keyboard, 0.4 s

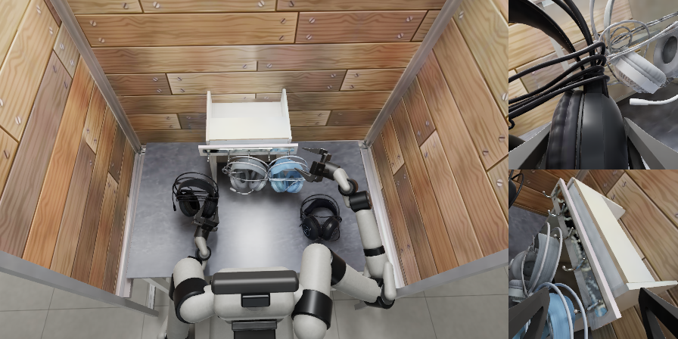R 184 954 571, -82 20 53, 31 -62 72, 74. L -163 1221 494, 25 -13 96, 91 36 -19, 52. Camera 1394, 1 88 48, 100 -2 0

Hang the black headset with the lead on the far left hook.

L> d7 r4 w4 i1 e2 j1 x40
